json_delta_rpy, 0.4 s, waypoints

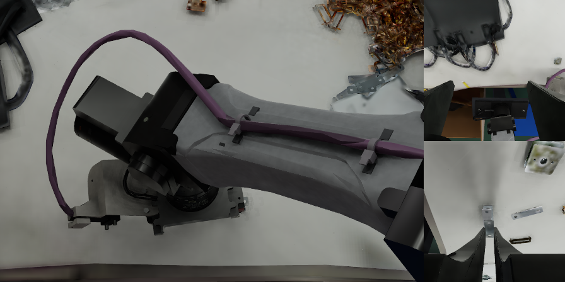R 175 -8 29, 0 -2 -100, 99 14 0, 9. L 270 305 306, 44 0 -90, 2 -100 1, 87. Camera 0 -2 703, 35 2 -94, 0 -100 -2

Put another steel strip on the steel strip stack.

{"right": {"position": {"x": -2.8, "y": 3.5, "z": 0.9}, "rotation": {"roll": 0.5, "pitch": 0.3, "yaw": -0.3}, "grip": 0.00}, "left": {"position": {"x": 0.1, "y": 0.1, "z": 0.2}, "rotation": {"roll": 0.1, "pitch": -0.1, "yaw": -0.1}}}
